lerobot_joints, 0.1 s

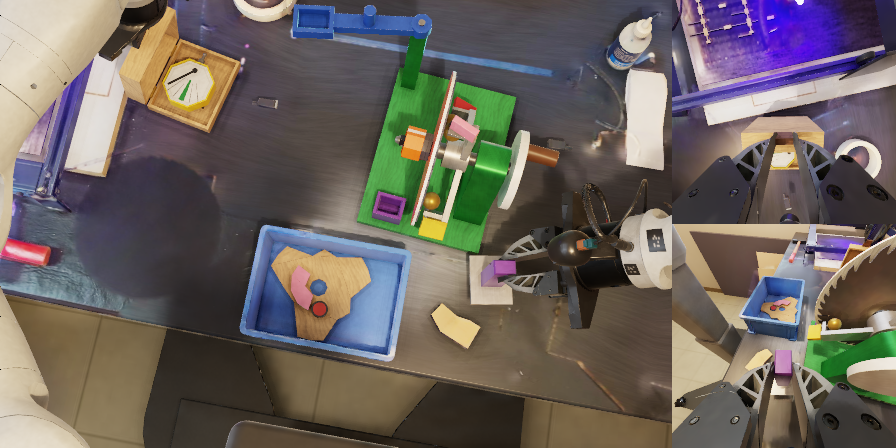R joints -46 -16 25 -104 30 0 65, 310 -159 123, -12 70 -71, 98 18 1, 18. L joints 21 -49 -19 -64 -153 -9 89, 528 330 127, 5 19 -98, 98 -21 1, 24. Camera 107 1 1068, 23 4 -97, 18 -98 0
{"right_j1.pos": -45.7, "right_j2.pos": -15.9, "right_j3.pos": 24.7, "right_j4.pos": -103.7, "right_j5.pos": 30.4, "right_j6.pos": -0.3, "right_j7.pos": 64.7, "right_grip.pos": 22, "left_j1.pos": 20.6, "left_j2.pos": -48.7, "left_j3.pos": -19.4, "left_j4.pos": -64.0, "left_j5.pos": -153.4, "left_j6.pos": -8.7, "left_j7.pos": 89.3, "left_grip.pos": 29}

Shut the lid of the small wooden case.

{"right_j1.pos": -45.6, "right_j2.pos": -15.9, "right_j3.pos": 24.7, "right_j4.pos": -103.7, "right_j5.pos": 30.4, "right_j6.pos": -0.3, "right_j7.pos": 64.8, "right_grip.pos": 1, "left_j1.pos": 15.8, "left_j2.pos": -50.1, "left_j3.pos": -7.7, "left_j4.pos": -70.6, "left_j5.pos": -151.1, "left_j6.pos": -19.1, "left_j7.pos": 89.4, "left_grip.pos": 0}
